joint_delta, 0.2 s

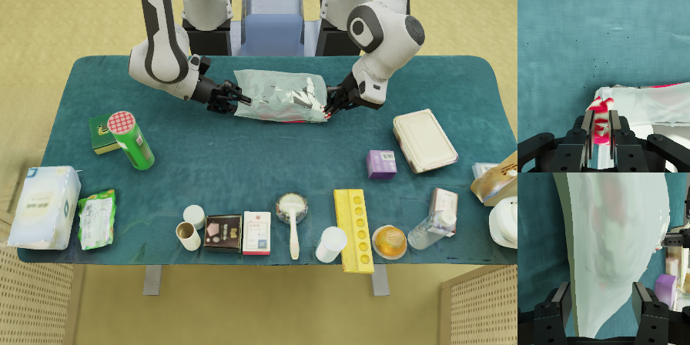R joints -8 24 2 -140 79 118 64, 430 -113 54, 6 87 -49, 5 49 87, 46. L joints 3 13 -10 -144 -50 151 -6, 440 153 51, 0 -41 -91, 1 -91 41, 12. Camera 1098 -63 943, -45 0 -89, 0 100 0

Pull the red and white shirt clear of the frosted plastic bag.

R470502469506450478494461 L530502530508529481527488
